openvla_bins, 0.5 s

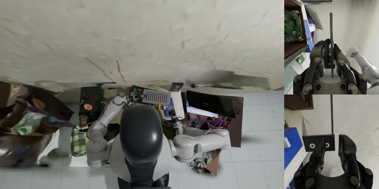R 241 111 1174, -37 -88 30, -1 -32 -95, 27. L 27 13 1203, 98 -21 5, -1 -30 -95, 4. Camera 1280, -2 -31 -95

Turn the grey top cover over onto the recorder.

122 116 132 128 127 129 55 128 128 128 128 128 128 0
